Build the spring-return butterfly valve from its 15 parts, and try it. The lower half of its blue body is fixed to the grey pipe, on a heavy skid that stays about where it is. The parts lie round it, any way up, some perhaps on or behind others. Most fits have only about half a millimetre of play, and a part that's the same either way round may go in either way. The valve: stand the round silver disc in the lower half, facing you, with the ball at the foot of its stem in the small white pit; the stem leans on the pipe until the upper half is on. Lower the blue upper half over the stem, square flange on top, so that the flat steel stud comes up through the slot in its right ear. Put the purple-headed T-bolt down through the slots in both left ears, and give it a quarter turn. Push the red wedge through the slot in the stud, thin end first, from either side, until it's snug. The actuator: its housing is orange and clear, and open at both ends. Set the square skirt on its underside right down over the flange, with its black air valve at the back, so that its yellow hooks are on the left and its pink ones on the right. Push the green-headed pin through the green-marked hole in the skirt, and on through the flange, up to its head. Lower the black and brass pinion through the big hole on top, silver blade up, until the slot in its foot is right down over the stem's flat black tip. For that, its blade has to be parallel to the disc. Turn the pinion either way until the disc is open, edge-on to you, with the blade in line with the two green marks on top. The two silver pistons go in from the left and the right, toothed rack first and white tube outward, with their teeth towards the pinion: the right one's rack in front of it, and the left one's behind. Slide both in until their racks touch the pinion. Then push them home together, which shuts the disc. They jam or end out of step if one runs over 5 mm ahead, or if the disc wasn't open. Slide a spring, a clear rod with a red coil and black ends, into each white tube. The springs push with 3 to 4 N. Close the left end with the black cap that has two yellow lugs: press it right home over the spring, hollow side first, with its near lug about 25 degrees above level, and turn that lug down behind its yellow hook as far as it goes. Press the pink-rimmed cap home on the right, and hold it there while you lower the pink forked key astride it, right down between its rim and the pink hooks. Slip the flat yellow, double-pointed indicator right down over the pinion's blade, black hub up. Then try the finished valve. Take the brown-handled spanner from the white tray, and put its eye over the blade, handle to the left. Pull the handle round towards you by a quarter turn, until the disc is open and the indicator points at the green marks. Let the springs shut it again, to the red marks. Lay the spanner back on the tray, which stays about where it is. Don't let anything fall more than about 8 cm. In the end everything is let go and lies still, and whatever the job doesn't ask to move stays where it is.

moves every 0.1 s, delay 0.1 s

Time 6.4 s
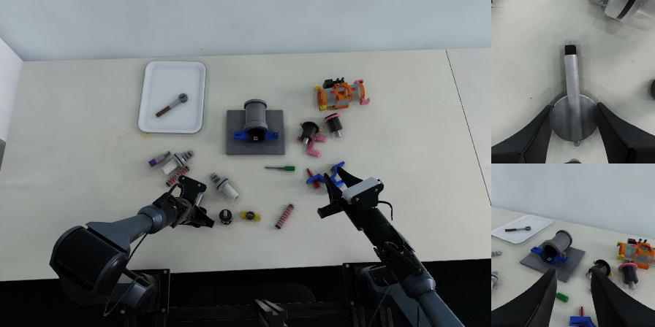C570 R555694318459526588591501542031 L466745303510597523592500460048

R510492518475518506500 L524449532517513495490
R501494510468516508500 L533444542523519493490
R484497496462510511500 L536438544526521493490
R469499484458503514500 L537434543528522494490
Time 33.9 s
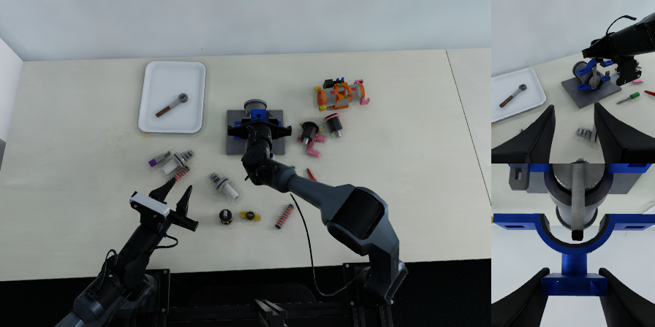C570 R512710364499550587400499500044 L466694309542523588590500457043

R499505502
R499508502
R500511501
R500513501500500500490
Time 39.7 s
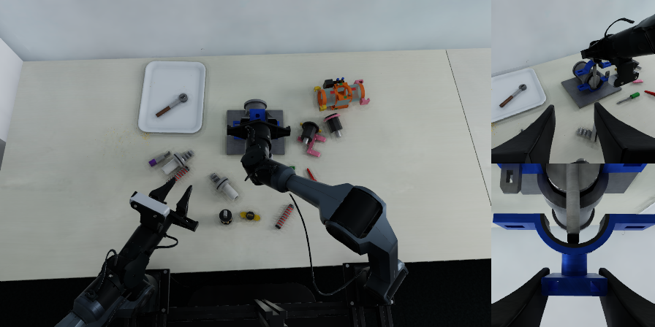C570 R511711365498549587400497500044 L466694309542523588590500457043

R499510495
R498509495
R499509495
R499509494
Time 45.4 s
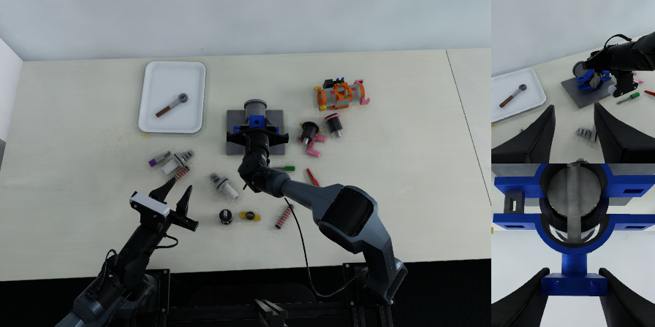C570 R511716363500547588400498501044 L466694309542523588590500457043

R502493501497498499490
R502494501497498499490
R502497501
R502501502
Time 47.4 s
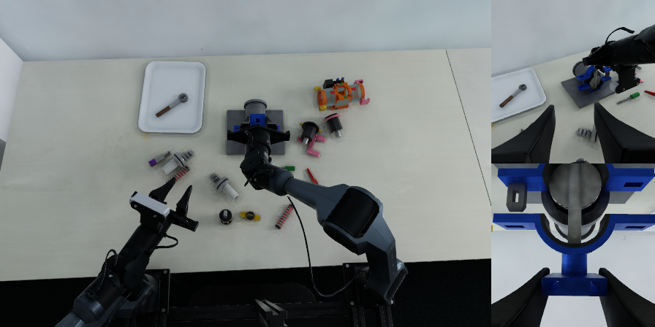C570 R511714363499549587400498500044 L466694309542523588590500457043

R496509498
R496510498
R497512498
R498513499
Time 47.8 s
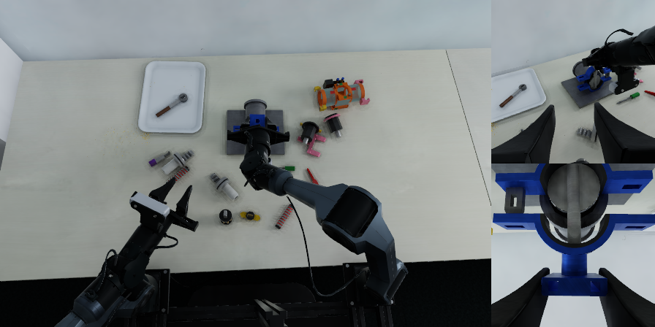C570 R511715363499549587400497501044 L466694309542523588590500457043

R499515499
R500516499
R500500500500500500490
hold
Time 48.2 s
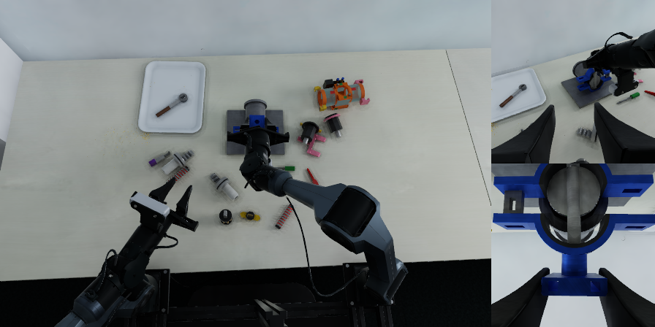C570 R511716363499548587400497500044 L466694309542523588590500457043

hold
hold
hold
hold
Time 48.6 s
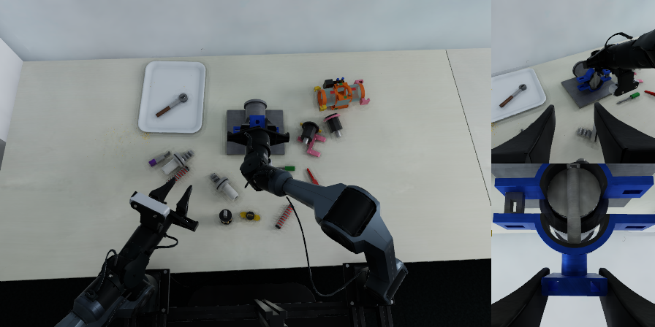C570 R511716363499549587400497500044 L466694309542523588590500457043

R499498500500499499490
R499495499
R498494498500499498490
R498492498
R498493498
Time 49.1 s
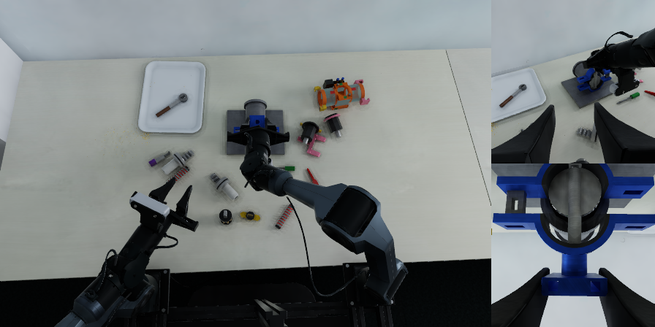C570 R511716363499550587400499499044 L466694309542523588590500457043

R498495498
R498496498
R498496498
R498496498
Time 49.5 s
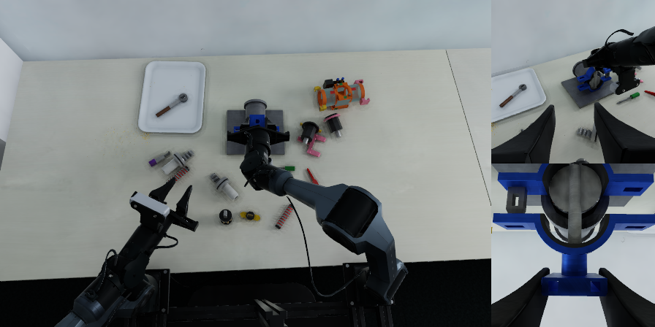C570 R511715363499550587400499499044 L466694309542523588590500457043

R499497499
R500498499
hold
hold
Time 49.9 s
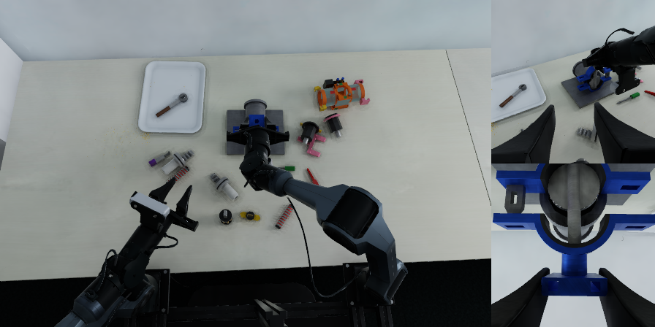C570 R511714362498549587400499499044 L466694309542523588590500457043

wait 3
R502501501
R505502502500501501490
R505502502
R506503502
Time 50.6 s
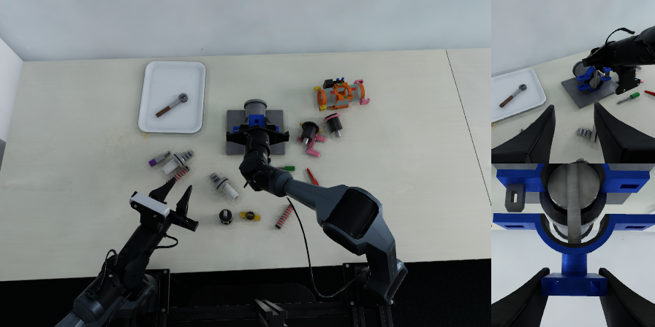C570 R511714362499549587400499499044 L466694309542523588590500457043

R506504502
R505505502
R504506502
R503508501
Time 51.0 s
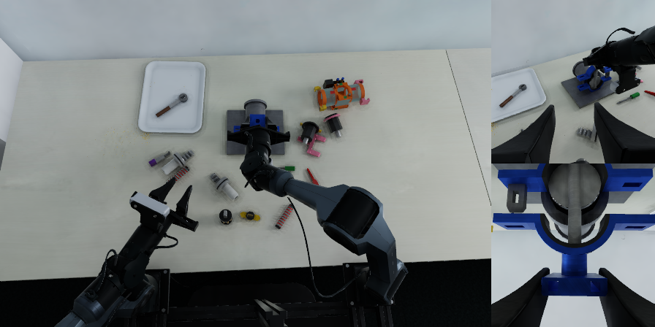C570 R511714362499549587400498500044 L466694309542523588590500457043

R503509501
R503511501
R502513501
R501516500
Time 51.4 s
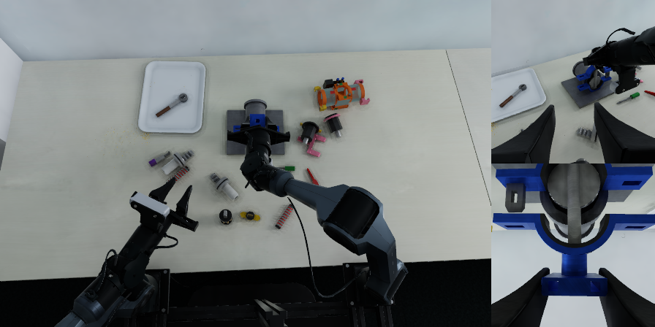C570 R511714363499548588400497500044 L466694309542523588590500457043

R501515500
R501516500
R501516499
R500517499
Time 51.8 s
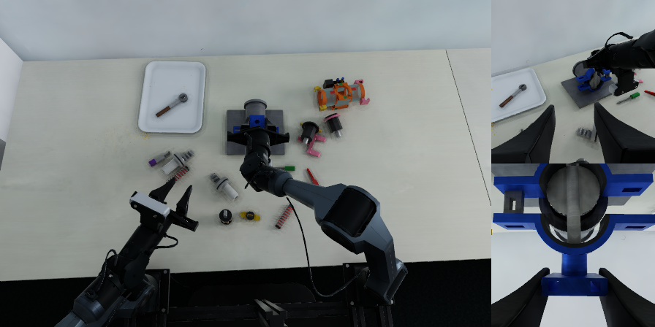C570 R511716363499548588400497500044 L466694309542523588590500457043

R500519499
R500520499
R500500500500500500490
hold
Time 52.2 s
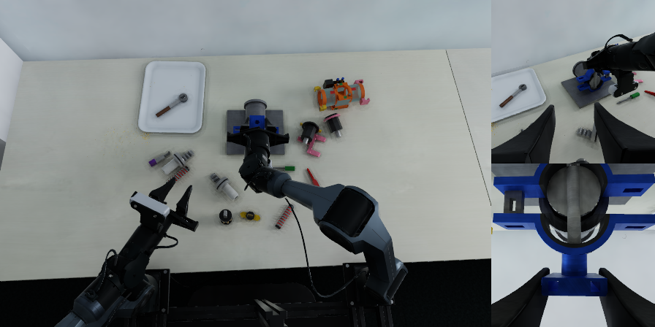C570 R511716363500547589400497501044 L466694309542523588590500457043

R500502500
R500503500
R501499500498499499490
R502494501496498499490
R501495501496499499490
R501496502
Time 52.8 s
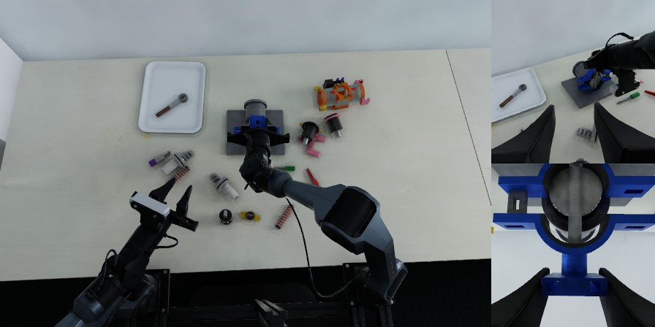C570 R512715362500548588400499500044 L466694309542523588590500457043

hold
hold
hold
hold
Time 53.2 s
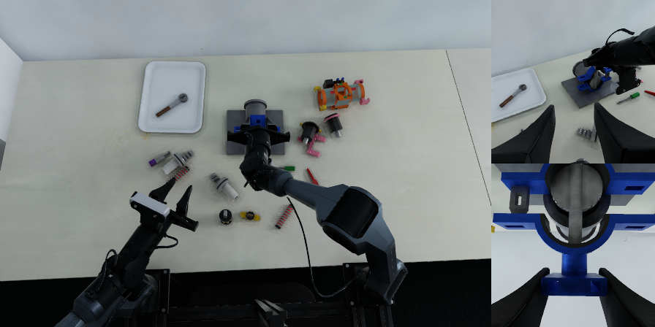C570 R512715362500550587400499500044 L466694309542523588590500457043

hold
hold
hold
hold
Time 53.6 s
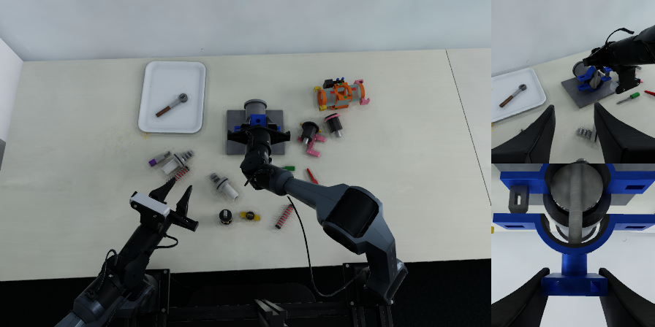C570 R512715363500550587400499500044 L466694309542523588590500457043

hold
R498501498
R496501496500499501490
R496501496
R496501495
R496503495
R497504495
R498506496
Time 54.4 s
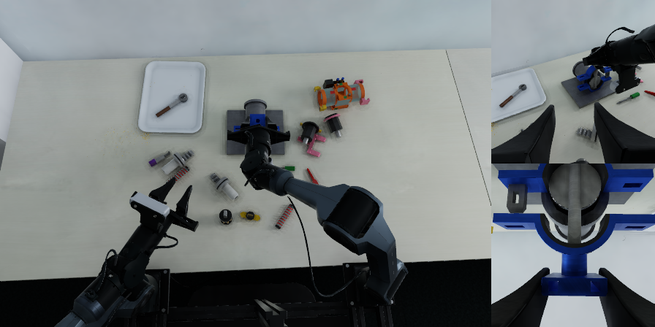C570 R511714363499550587400498500044 L466694309542523588590500457043

R498508496
R498509496
R498510497
R499512498
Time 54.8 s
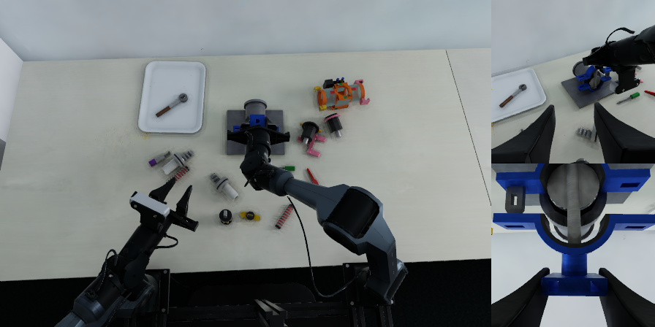C570 R511714362499549587400496501044 L466694309542523588590500457043

R500515499
R500515499
R501516499
R501517500
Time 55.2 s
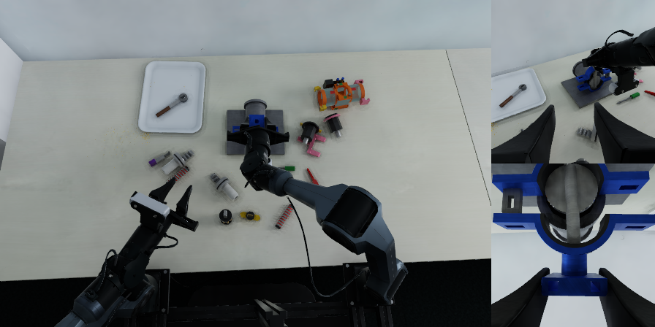C570 R511715363498549587400496500044 L466694309542523588590500457043

R501520500
R501522500
R500500500500500500490
hold
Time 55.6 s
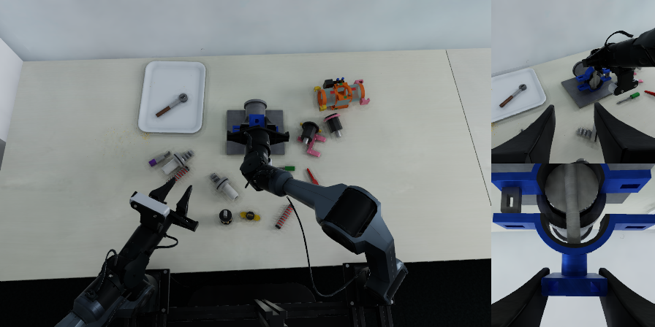C570 R511715363498548588400496500044 L466694309542523588590500457043

R500503500
R500503500
R501499499499500498490
R502496498498500497490
R502496498498500497490
R501497499
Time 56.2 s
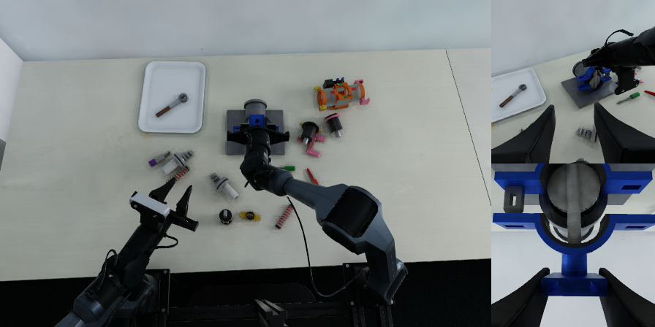C570 R511715363499549587400498499044 L466694309542523588590500457043

hold
hold
hold
hold
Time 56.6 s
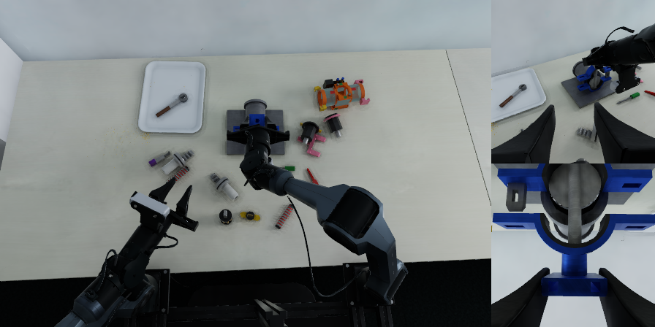C570 R511714363499550587400499499044 L466694309542523588590500457043

R501501501
R501502501501501501490
R501502502
R502503503
R502504503
R501504503
R500506502
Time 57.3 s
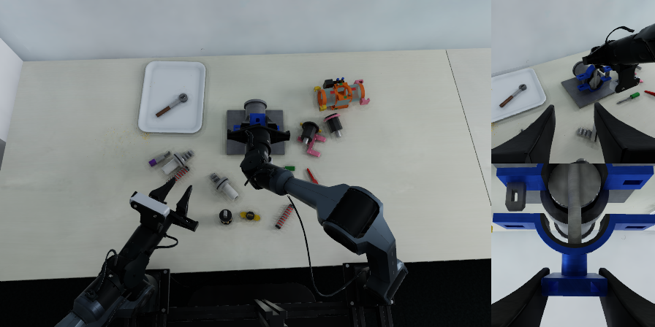C570 R511714363499549587400498500044 L466694309542523588590500457043

R500508501
R500510501
R500510501
R499512499
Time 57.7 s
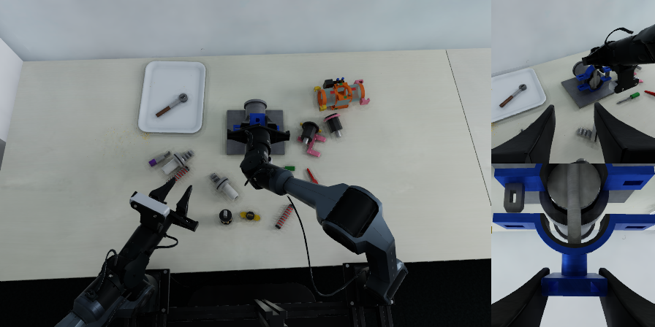C570 R511715363499549587400497500044 L466694309542523588590500457043

R499514498
R499512497
R499514497
R500517496
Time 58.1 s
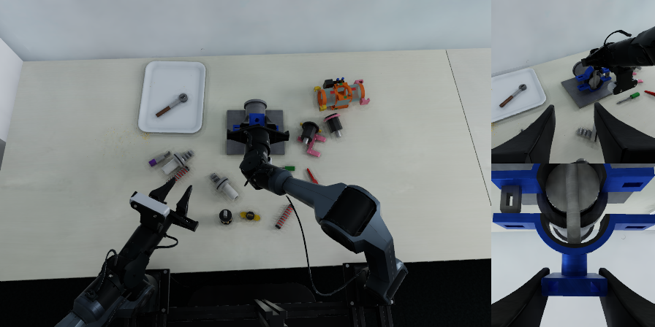C570 R511715364499548588400497500044 L466694309542523588590500457043

R500519495
R499522494
R499524494
R500500500500500500490
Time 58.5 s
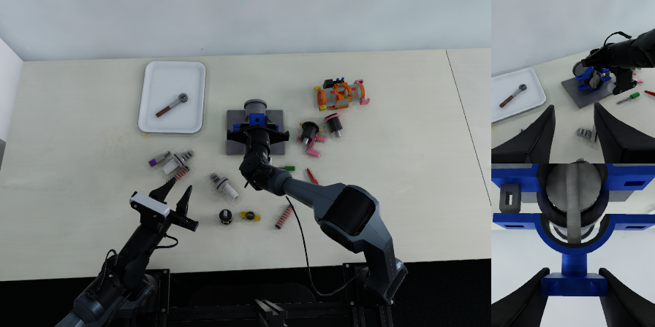C570 R511715364499546589400497500044 L466694309542523588590500457043

hold
R500503499
R499503499
R499500497498499499490
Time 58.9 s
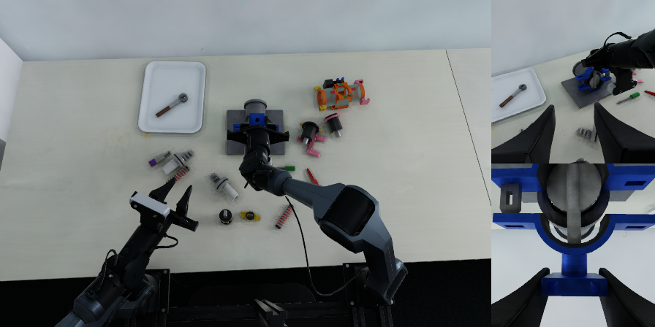C570 R511715364499546589400497501044 L466694309542523588590500457043

R498496494497498498490
R498496494497498498490
R498498496
R497500497
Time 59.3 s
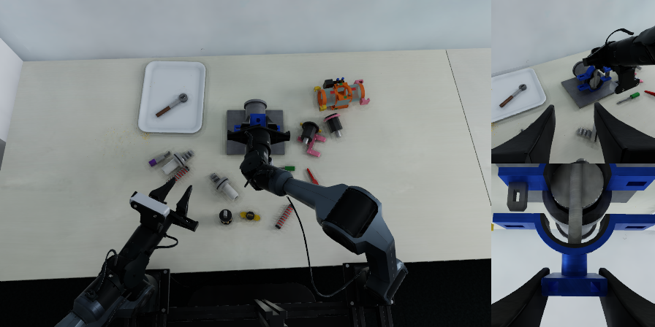C570 R512714363500548588400499500044 L466694309542523588590500457043

R496501498
R496501498
R496501498
R497500498
R497500498
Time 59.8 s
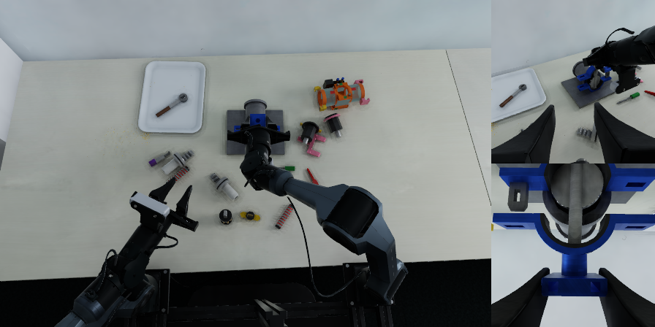C570 R512714363500549587400499500044 L466694309542523588590500457043

R498500499
hold
hold
hold
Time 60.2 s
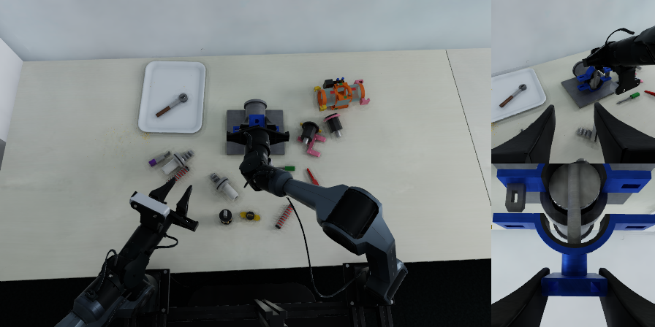C570 R511714362499549587400499499044 L466694309542523588590500457043

hold
R501501500
R502502500500501501490
R502503500
R503504500
R503504500
R502505500
R502506500
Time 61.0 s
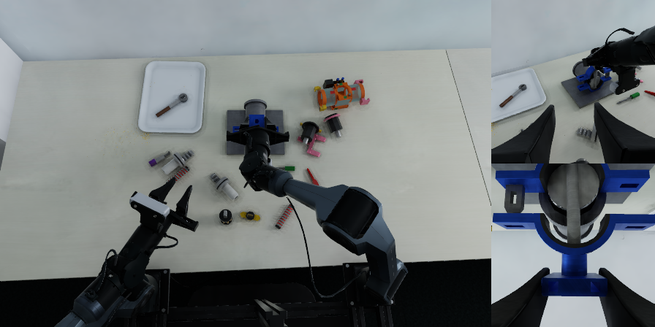C570 R511714362499549587400498500044 L466694309542523588590500457043

R502507500
R502507500
R502508500
R503509500
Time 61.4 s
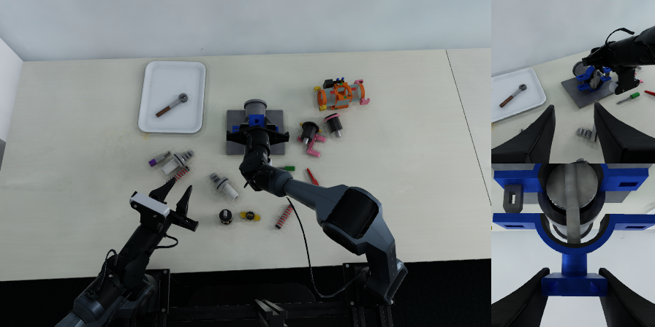C570 R511714362499549587400497500044 L466694309542523588590500457043

R503508500
R503508500
R503508500
R503508500
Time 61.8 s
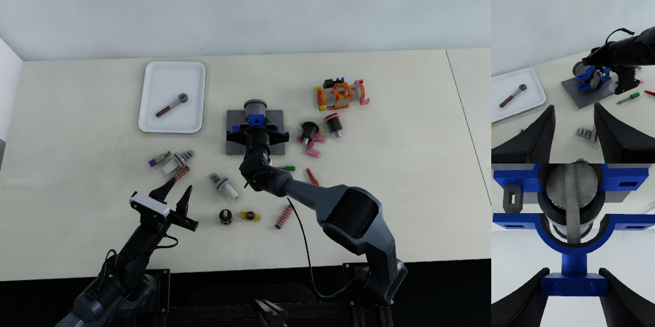C570 R511714362499548587400497500044 L466694309542523588590500457043

R502507500
R502505500
R502502500
R501501500
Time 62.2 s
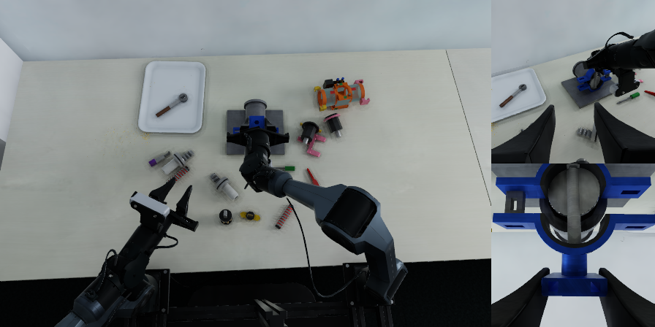C570 R511716362499549587400498499044 L466694309542523588590500457043

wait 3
R501502500
R501503500
R502504500
R501504500
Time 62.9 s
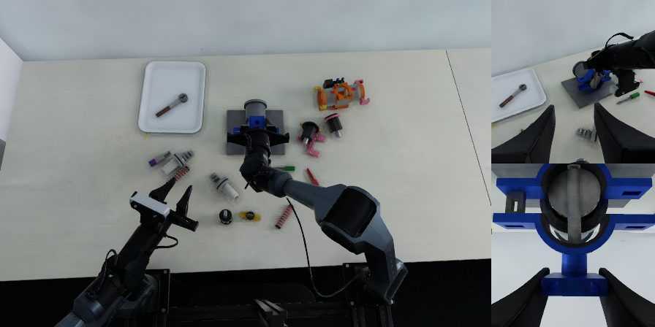C570 R511716362499549587400498499044 L466694309542523588590500457043

R501504500
R501505500
R501505500
R501505499
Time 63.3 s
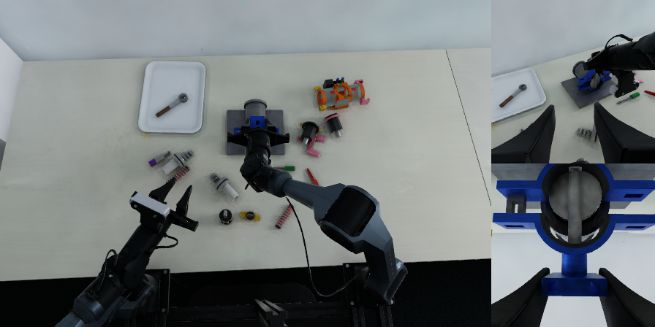C570 R511717362499549587400498500044 L466694309542523588590500457043

R501504499
R501502499
R501502499
R501502499
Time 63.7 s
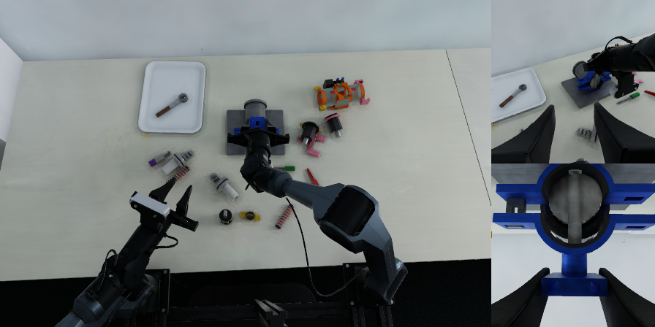C570 R511718362499548587400498499044 L466694309542523588590500457043

R501502499
R501502500
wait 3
R500503500
R500505500
R500506500
R500506499
R499505499
R499505499
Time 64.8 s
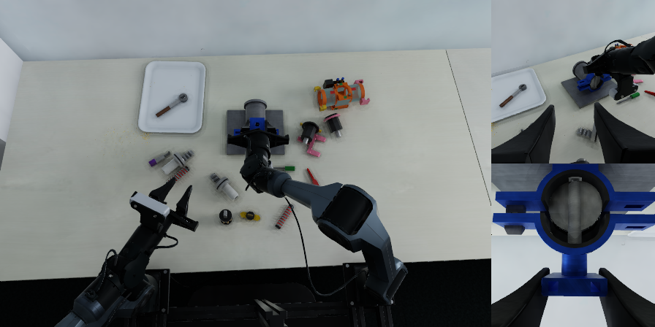C570 R511720362499549587400498499044 L466694309542523588590500457043

R499506499
R499506499
R499506499
R499505499
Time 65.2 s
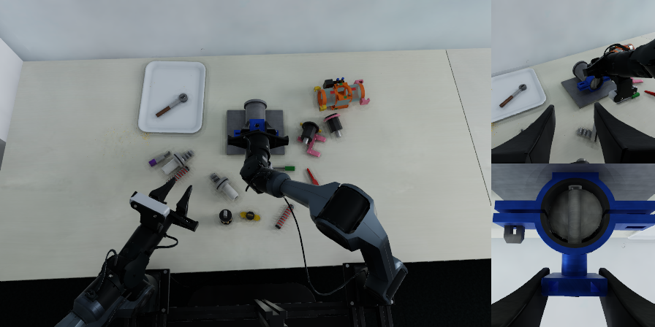C570 R511722363499549587400498499044 L466694309542523588590500457043

R499503499
R499502499
R499502499
R499502499
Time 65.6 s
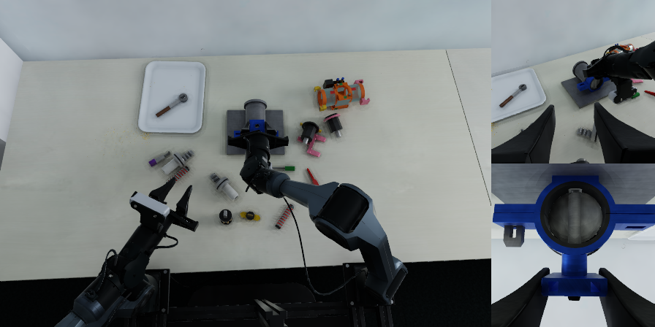C570 R511722363499549587400498499044 L466694309542523588590500457043

hold
hold
hold
hold
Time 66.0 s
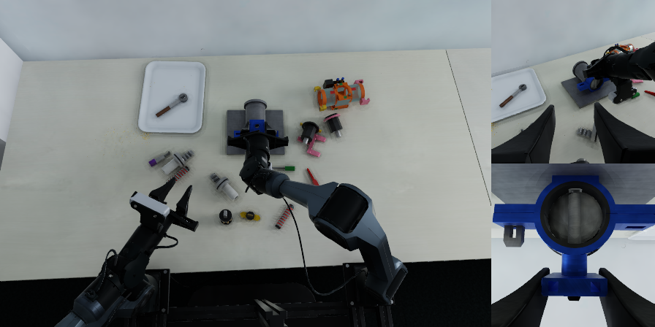C570 R511722362499548588400499500044 L466694309542523588590500457043

R500501500500500500518
R501501501499500500518
R500499496499500500515
R499494491
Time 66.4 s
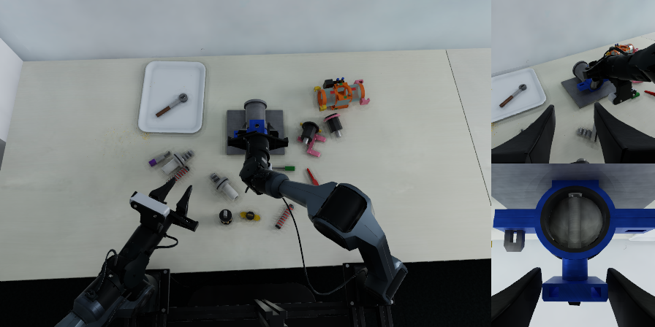C570 R512723362499549587400498500059 L466694309542523588590500457043

R498490486
R498485484
R498481485
R500481488
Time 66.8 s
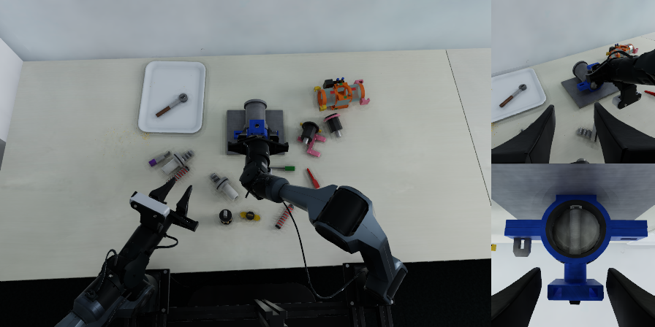C570 R511724358499550586400499500060 L466694309542523588590500457043

R501483491
R501485492
R501485493
R501485492
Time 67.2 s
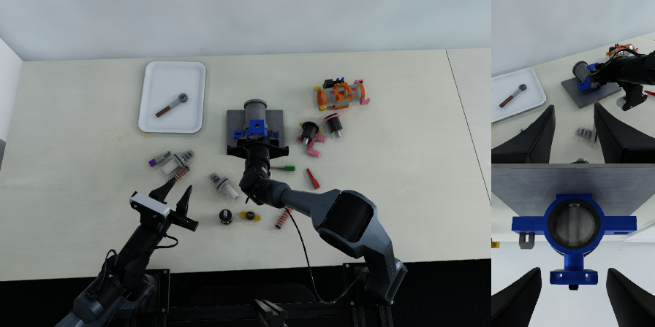C570 R512722355499550586400498500060 L466694309542523588590500457043

R501485493
R501486495
R500488498
R500489499
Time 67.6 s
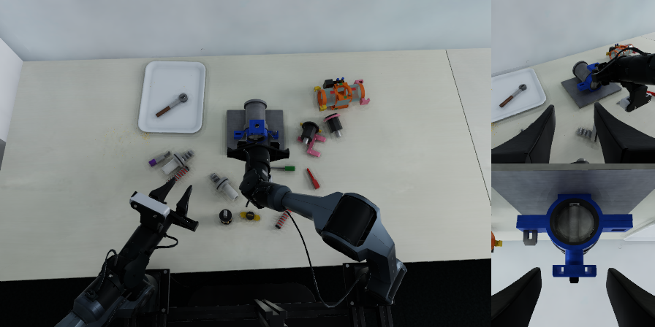C570 R511720352499550587400498500060 L466694309542523588590500457043

R501489500
R501489500
R501489500
R500492500
